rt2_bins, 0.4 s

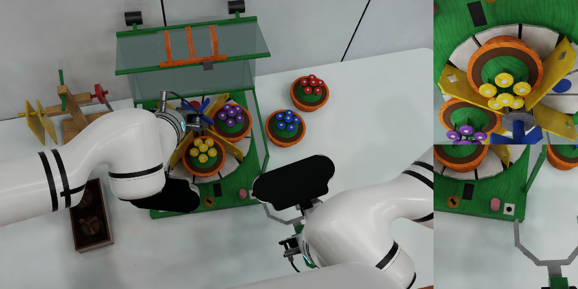R 223 -133 111, 25 -11 -96, 12 -98 14, 18. L 478 27 131, 59 -18 -78, 29 96 0, 0. Camera 103 35 782, 42 -8 -90, -19 -98 0

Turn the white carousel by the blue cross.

0 155 111 119 139 116 115 255 121 124 127 128 128 128 255
